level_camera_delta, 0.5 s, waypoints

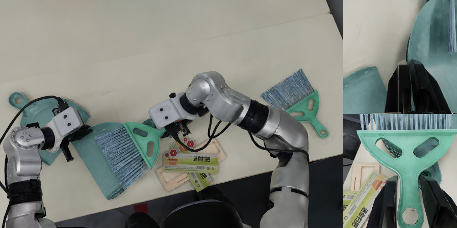R -23 815 189, -56 75 -36, -52 2 86, 25. L -204 858 201, 64 70 32, 46 -1 -89, 3. Camera 937, 0 96 27, 100 0 0

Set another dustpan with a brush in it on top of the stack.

R470504494503496499483 L501500500500500500497
